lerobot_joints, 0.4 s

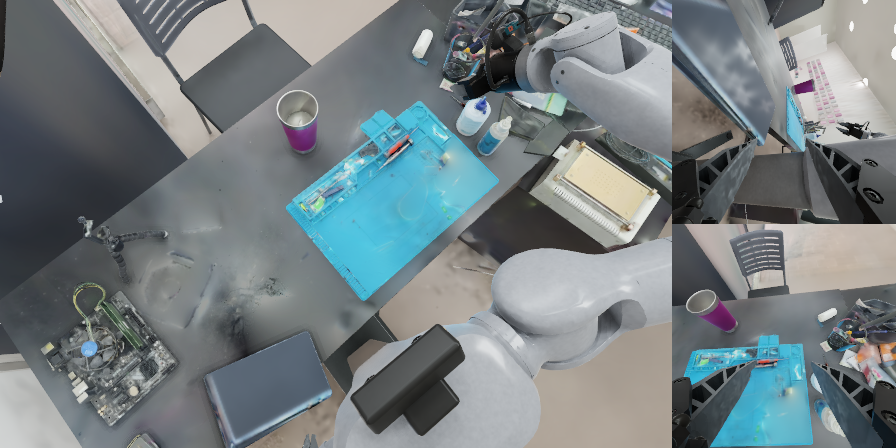R joints -42 30 32 -114 109 43 2, 358 -461 271, 58 4 -81, -2 -100 -7, 63. L joints 7 46 89 -107 -88 -17 -63, 3 190 78, 75 -61 -25, 3 -34 94, 58. Camera 138 30 953, 21 -16 -97, -61 -79 0
{"right_j1.pos": -41.5, "right_j2.pos": 29.7, "right_j3.pos": 32.5, "right_j4.pos": -114.2, "right_j5.pos": 108.6, "right_j6.pos": 42.8, "right_j7.pos": 1.7, "right_grip.pos": 76, "left_j1.pos": 7.1, "left_j2.pos": 45.9, "left_j3.pos": 88.8, "left_j4.pos": -107.3, "left_j5.pos": -87.7, "left_j6.pos": -17.5, "left_j7.pos": -62.7, "left_grip.pos": 71}

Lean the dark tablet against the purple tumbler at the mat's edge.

{"right_j1.pos": -41.5, "right_j2.pos": 29.7, "right_j3.pos": 32.5, "right_j4.pos": -114.2, "right_j5.pos": 108.6, "right_j6.pos": 42.8, "right_j7.pos": 1.7, "right_grip.pos": 77, "left_j1.pos": -6.2, "left_j2.pos": 60.2, "left_j3.pos": 99.6, "left_j4.pos": -92.1, "left_j5.pos": -93.2, "left_j6.pos": -18.3, "left_j7.pos": -76.2, "left_grip.pos": 71}
